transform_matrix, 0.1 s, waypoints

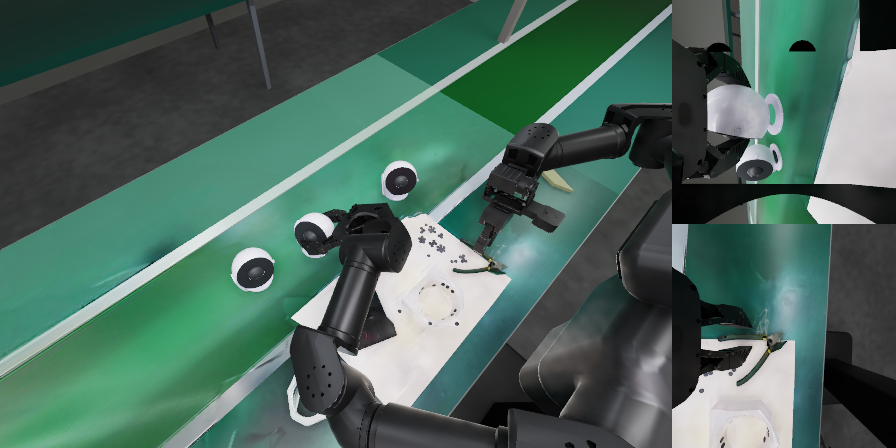R 237 -218 34, -18 0 -98, -5 100 1, 37. L 589 145 92, 76 32 -57, -33 94 9, 92. Camera 232 367 807, 39 -35 -85, -67 -75 0
right matrix: -0.982 -0.053 -0.181 0.237 -0.053 0.999 -0.004 -0.218 0.181 0.006 -0.983 0.034; gripper: 0.037
left matrix: -0.568 -0.328 0.755 0.589 -0.123 0.941 0.316 0.145 -0.814 0.087 -0.574 0.092; gripper: 0.092

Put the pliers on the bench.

right matrix: -0.984 -0.051 -0.172 0.240 -0.051 0.999 -0.003 -0.218 0.172 0.006 -0.985 0.046; gripper: 0.038
left matrix: -0.563 -0.333 0.756 0.589 -0.123 0.939 0.322 0.146 -0.817 0.088 -0.570 0.091; gripper: 0.050
